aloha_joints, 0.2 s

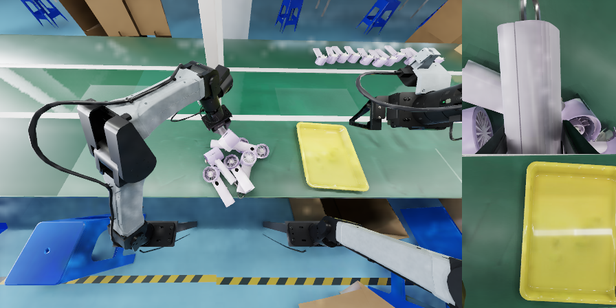R joints -13 77 98 -84 -5 -12, 274 -357 298, 46 -1 -89, 0 -100 1, 98. L joints -32 129 119 -73 8 -63, 388 44 100, 5 -19 -98, 50 -84 19, 33. Camera 52 12 550, 44 -1 -90, 0 -100 2
[-0.551, 2.250, 2.081, -1.265, 0.138, -1.094, 0.34, -0.227, 1.345, 1.706, -1.462, -0.092, -0.209, 1.00]

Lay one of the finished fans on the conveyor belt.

[-0.533, 2.251, 2.115, -1.337, 0.134, -1.063, 0.00, -0.227, 1.345, 1.706, -1.462, -0.092, -0.209, 1.00]
